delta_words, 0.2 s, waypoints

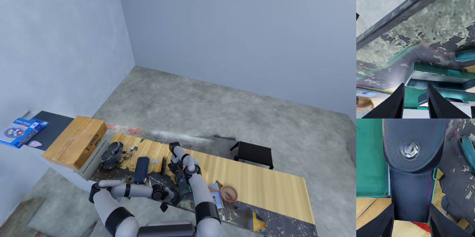R -23 1122 496, 12 96 -25, -89 -1 -46, 40. L -13 1123 335, 38 87 31, -64 1 76, 26. Camera 1184, -1 73 68, 100 2 0

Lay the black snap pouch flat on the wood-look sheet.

R right 1 up 3 away 1 cw 3 close 6 L right 9 up 22 away 12 tipaway 1 ccw 9 tipright 1 open 19
